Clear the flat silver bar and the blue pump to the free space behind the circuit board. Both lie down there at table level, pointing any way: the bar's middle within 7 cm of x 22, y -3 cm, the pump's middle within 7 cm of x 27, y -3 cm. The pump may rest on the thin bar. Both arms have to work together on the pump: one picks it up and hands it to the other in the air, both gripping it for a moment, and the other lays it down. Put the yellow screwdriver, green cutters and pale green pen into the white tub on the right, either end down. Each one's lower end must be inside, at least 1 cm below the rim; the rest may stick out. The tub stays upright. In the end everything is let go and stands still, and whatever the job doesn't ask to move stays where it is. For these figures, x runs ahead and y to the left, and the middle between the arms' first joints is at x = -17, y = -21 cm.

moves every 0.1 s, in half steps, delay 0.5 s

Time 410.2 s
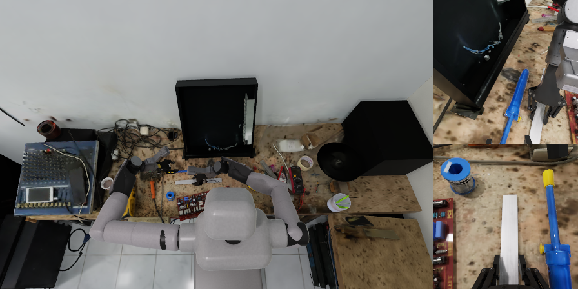C560 R458837374434575496493500600035e570767338 L436807387563572530543500410049e388736289

R510468499
R534448499500508502500
R558438496500514502500
R578440494500516504500
R583442490502516504500
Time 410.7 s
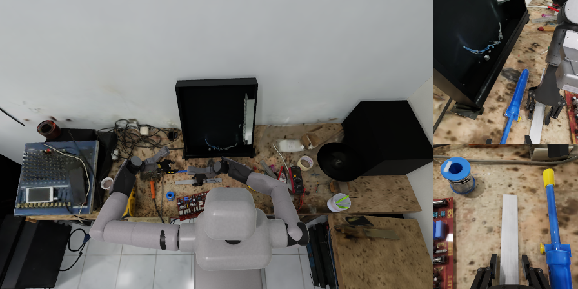C560 R459837374434575496493500600036e572767338 L436807387563572530543500410049e388736289

R587446489500516502500
R585444487500516504500
R586444491502516504500
R587448489500516502500
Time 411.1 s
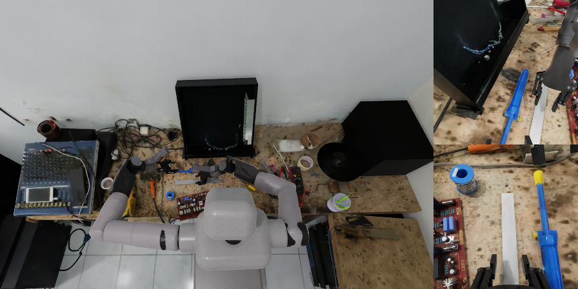C560 R469825373433574501501499600036e585766335 L436807387563572530543500410049e388736289

R588448491500518502500
R588446491500518504500
R567460491500512502500
R550474493500508500500
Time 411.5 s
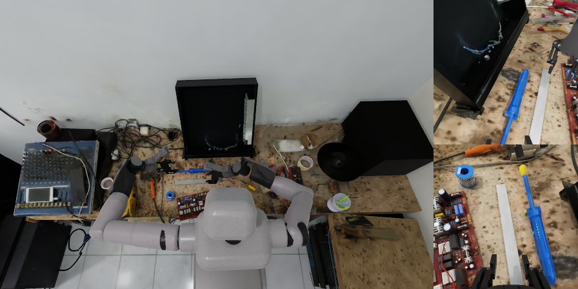C560 R484815372432572509512499599036e601765329 L436807387563572530543500410049e388736289

R524486496
R508498499
hold
hold
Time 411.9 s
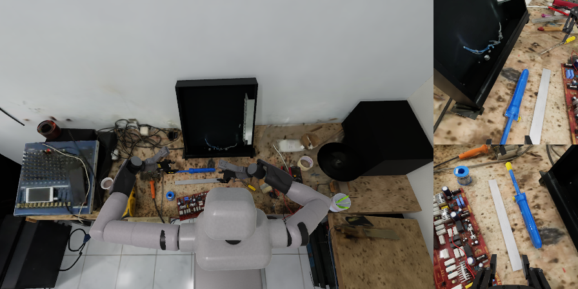C560 R503803370432571518524499597036e616761318 L436807387563572530543500410049e388736289

R508508499500504500500e505500491
R528530503498510504500e519498470
R557556504497516506500e537492444
R591584501495526507500e549480425
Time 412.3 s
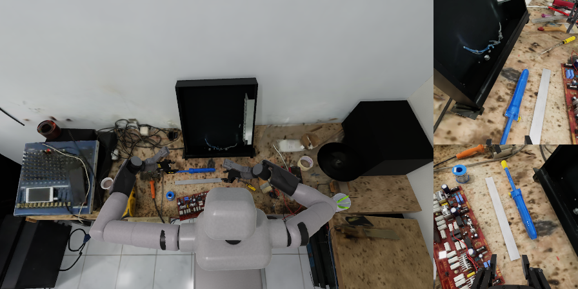C560 R506801370432571519526499597036e620758314 L436807387563572530543500410049e388736289

R614596491496530504500e554464414
R633600479496530500500e552450414
R634588468496528498500e545440425
R625574465498526496500e536436442
R601554466498518496500e524444461
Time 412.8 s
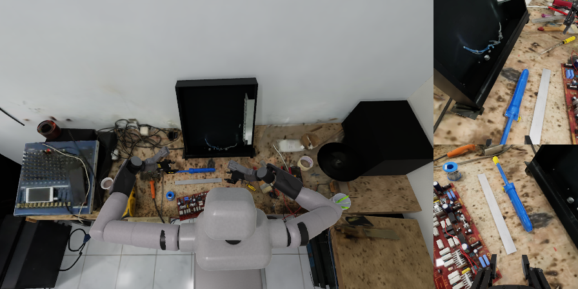C560 R515809372431566528537500593036e625756306 L436807387563572530543500410049e388736289

R564534473498510496500e514464478
R529514487498504496500e505484491
R506504495
hold
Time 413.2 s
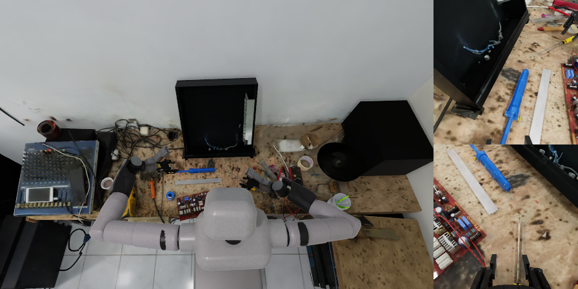C560 R537824369436565540553500585036e633748293 L436807387563572530543500410049e388736289

hold
hold
R494508505500504502500
R489518511500508502500
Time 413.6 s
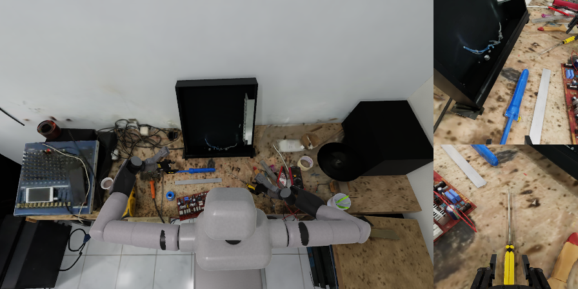C560 R548829365440567544559500581036e636741289 L436807387563572530543500410049e388736289

R491516507
R494520501
R500526500
R500522498
R498512496500500500464
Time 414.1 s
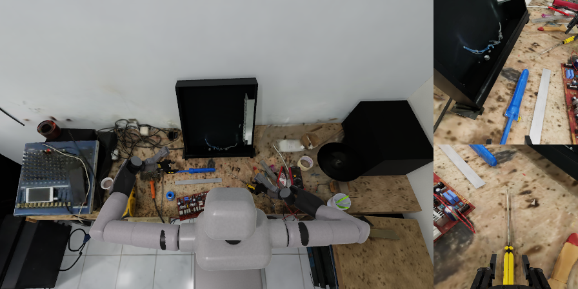C560 R547831367441567545561500579036e636743289 L436807387563572530543500410049e388736289

R498504498500500500464
R498502498500500500478
R500502500500500500487
R500502500500500500487
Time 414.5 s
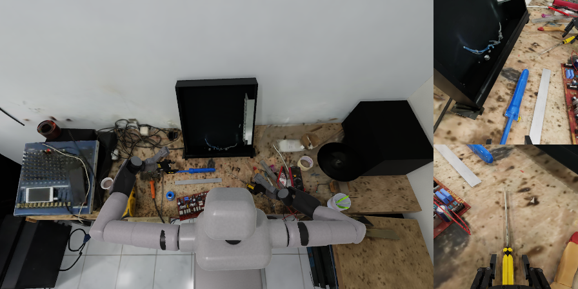C560 R547835367441567546561500579036e635747289 L436807387563572530543500410049e388736289

R500502498500500500487
R502478498
R504456498
R536434496499496492490
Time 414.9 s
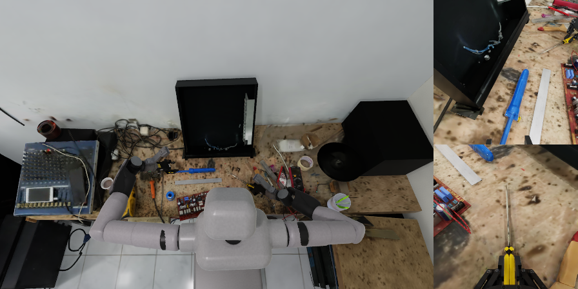C560 R547835367441567546561500579014e635746289 L436807387563572530543500410049e388736289

R563424492497494488490
R587424489496492484490
R597430484496490482490
R603434486496492480490
R603434486496492478490
R601432484496492480490
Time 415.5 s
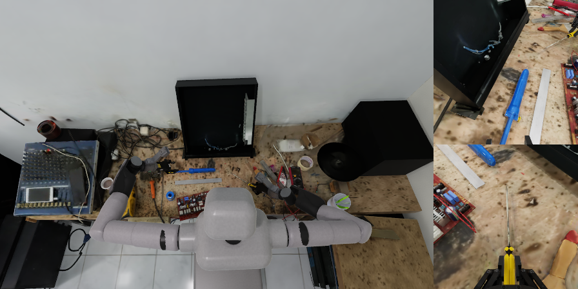C560 R550826365442569543560501580014e637737288 L436807387563572530543500410049e388736289

R601432486498492480490
R605434483496492480490
R605434483496492480490
R605434487496494480490e474460444
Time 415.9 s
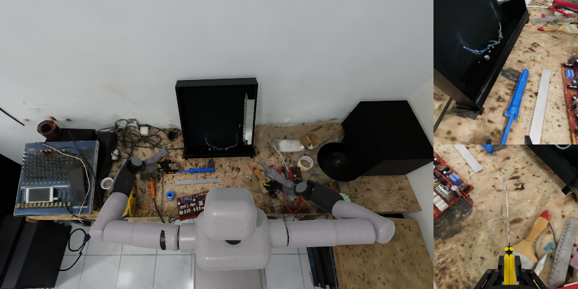C560 R569813361448577536555498584014e638710285 L436807387563572530543500410049e388736289

R605434485496494480490e483486435
R600428492498494484490
R601428490498494482490
R601430490498494482490e504532443
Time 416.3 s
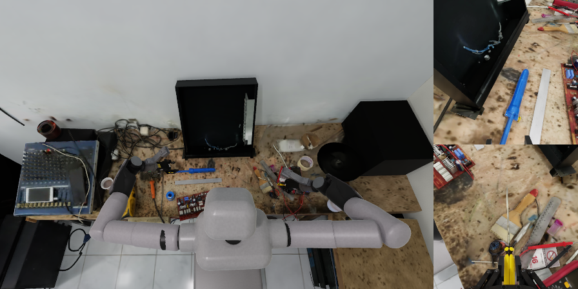C560 R591798355456585529547495588014e631689277 L436807387563572530543500410049e388736289

R598428490498494484490
R576442496501496488490
R558456498501496490490
R528474501
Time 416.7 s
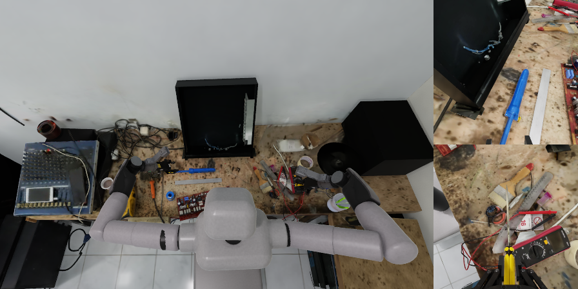C560 R611786350466592521541494591014e628686267 L436807387563572530543500410049e388736289

R510488503e501508494
R502496502
hold
hold
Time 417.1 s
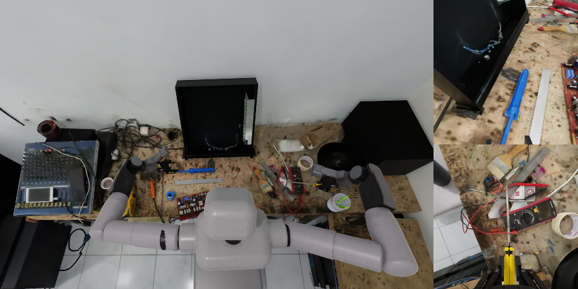C560 R626776348473595517536493593014e628689261 L436807387563572530543500410049e388736289

hold
hold
R518500500502498496490e500498502
R564506500500494484490e501494510
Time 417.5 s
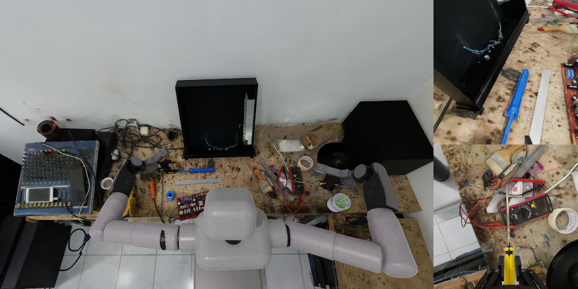C560 R629774348475595518536492593014e629690261 L436807387563572530543500410049e388736289

R622514494497490468490e502490524
R663512484492484459490e503488534
R682506468485480455490e504486540
R682498455482480458490e504488542
R664490447478482462490e504492540
R630486449477486470490e503496532
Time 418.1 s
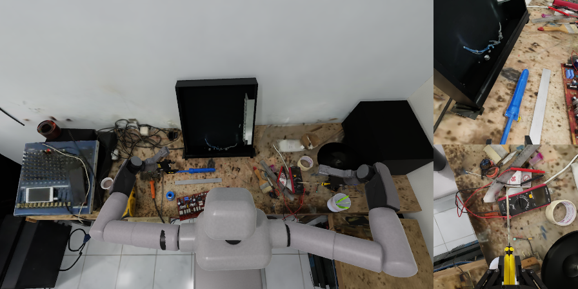C560 R642775347486598516530488595014e629689263 L436807387563572530543500410049e388736289

R577490466484492483490e502498522
R529496487493496495490e501498510
R504500500
hold
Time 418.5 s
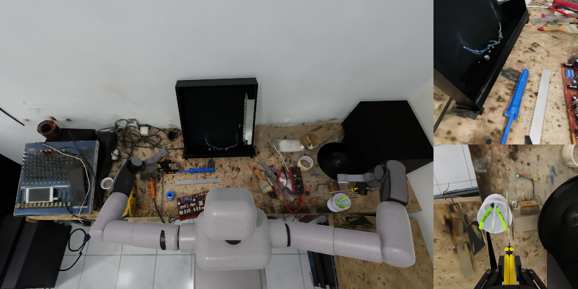C560 R679774339516599504511494599014e629687269 L436807387563572530543500410049e388736289

hold
hold
R490536501502502500490e504508500
R466608501502504500490e512524499
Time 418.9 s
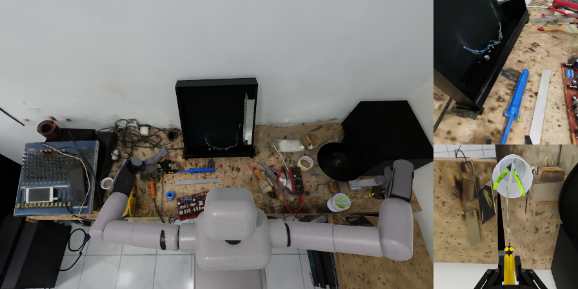C560 R689773334523597498507500600014e630687273 L436807387563572530543500410049e388736289

R440662498502502500490e520538500
R435638496e516534500
R461564496e508516499
R490512499
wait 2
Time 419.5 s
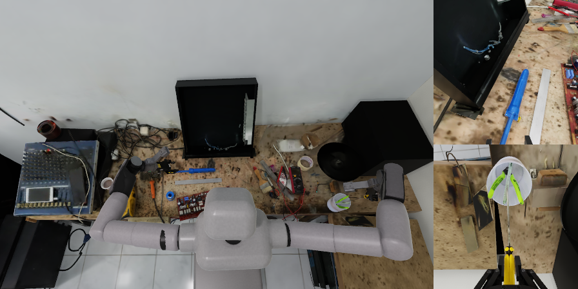C560 R686786335525597500510498600014e631689273 L436807387563572530543500410049e388736289

hold
R500500500502500498519
R500500500502500498519
R500500498500500500515
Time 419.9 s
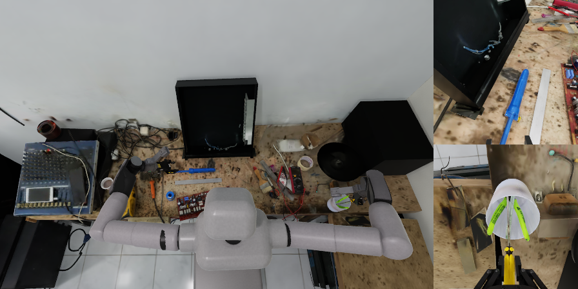C560 R679799335524597500509498600014e633693273 L436807387563572530543500410049e388736289

hold
hold
hold
hold
R488486501
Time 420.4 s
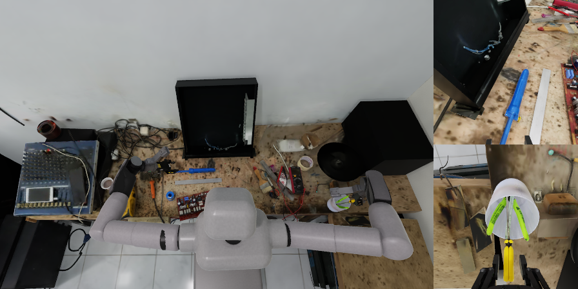C560 R679799335524597500509497600030e633693273 L436807387563572530543500410049e388736289

R476470502
R458444506
R444428508e484482457
R453436509e490496457
R463452514
R483476508
